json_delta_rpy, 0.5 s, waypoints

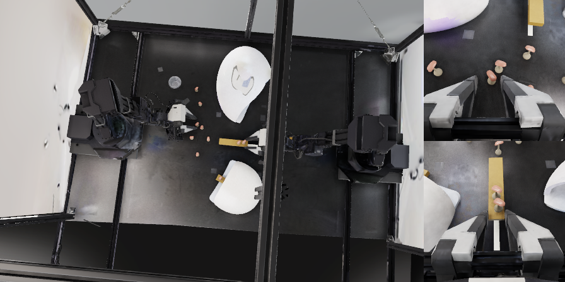R 3 -32 38, 1 80 -60, 100 0 1, 23. L 64 173 27, 7 -76 -64, -100 -10 1, 30. Camera -212 64 1488, 15 2 -99, 10 -100 -1

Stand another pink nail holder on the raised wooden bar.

{"right": {"position": {"x": 0.0, "y": 0.0, "z": -0.1}, "grip": 0.00}, "left": {"position": {"x": -1.2, "y": -5.2, "z": 3.1}, "rotation": {"roll": -0.6, "pitch": -0.2, "yaw": -0.6}, "grip": 0.00}}
